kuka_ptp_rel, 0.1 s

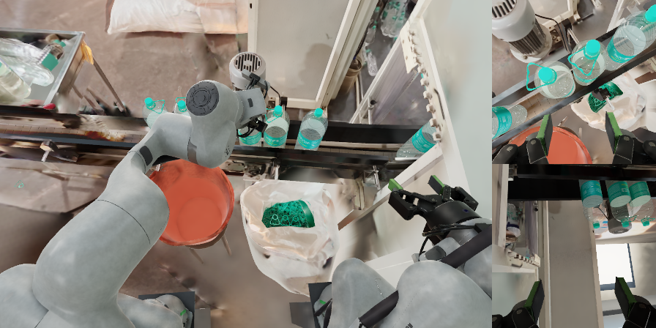R joints -49 -96 -2 -161 41 104 135, 245 -358 536, 84 3 -54, -2 100 2, 87. L joints -20 -11 -11 -126 -9 147 13, 528 -22 403, 44 -32 -84, -60 -80 -1, 68. Camera 24 25 1115, 45 -3 -89, -6 -100 0

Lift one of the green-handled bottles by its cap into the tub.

L: PTP_REL {A1 -0.28, A2 3.02, A3 -0.38, A4 2.57, A5 0.32, A6 0.60, A7 0.57}
L: GRIP(68.4)
